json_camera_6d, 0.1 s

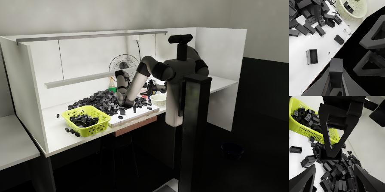R -31 -45 1736, -96 20 -18, -25 -88 41, 56. L -81 -31 1720, 44 46 77, 88 -40 -27, 15. Camera 753, 0 -94 -34
{"right": {"position": [-0.031, -0.045, 1.736], "rotation": [0.074, -0.439, -0.895, -0.253, -0.877, 0.409], "gripper": 0.056}, "left": {"position": [-0.081, -0.031, 1.720], "rotation": [-0.185, -0.797, 0.575, 0.878, -0.396, -0.267], "gripper": 0.015}}

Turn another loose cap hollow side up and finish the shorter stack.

{"right": {"position": [-0.031, -0.044, 1.735], "rotation": [0.068, -0.441, -0.895, -0.261, -0.874, 0.411], "gripper": 0.058}, "left": {"position": [-0.080, -0.031, 1.720], "rotation": [-0.184, -0.797, 0.576, 0.878, -0.396, -0.268], "gripper": 0.009}}
